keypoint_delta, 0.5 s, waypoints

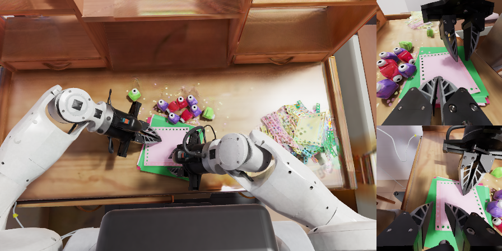R -39 805 90, -65 76 0, 0 0 100, 25. L -89 815 159, 73 66 -18, -25 1 -97, 0. Camera 832, 0 97 23, 100 0 0

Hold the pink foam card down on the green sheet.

R495508500500500505500500496 L500502499500500500500500500
